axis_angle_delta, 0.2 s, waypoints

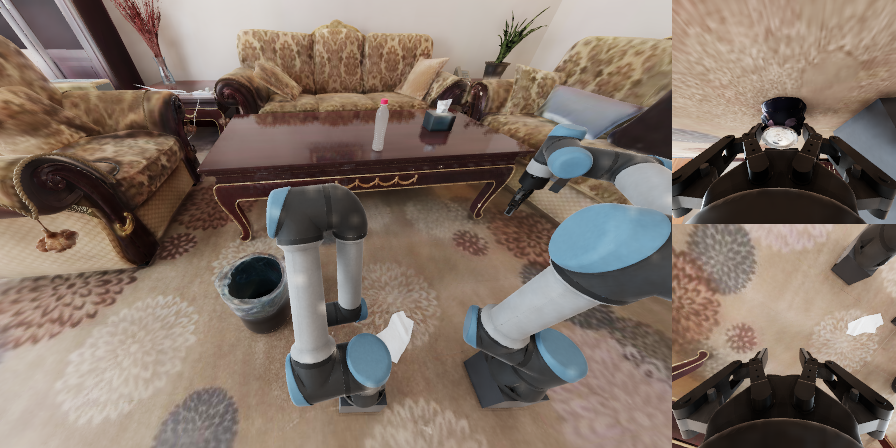R 460 -360 472, 0 -1 -100, -58 82 -1, 51. L 30 435 29, -74 7 -67, -9 -100 0, 62. Camera -164 346 972, 74 -3 -68, -3 -100 1

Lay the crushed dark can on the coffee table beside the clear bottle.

right position: 0.0 -0.1 -0.1; rotation: 0.92 0.31 -0.23 0.4; gripper: 5.1
left position: 0.2 0.0 0.4; rotation: 0.97 -0.12 0.23 0.4; gripper: 2.2
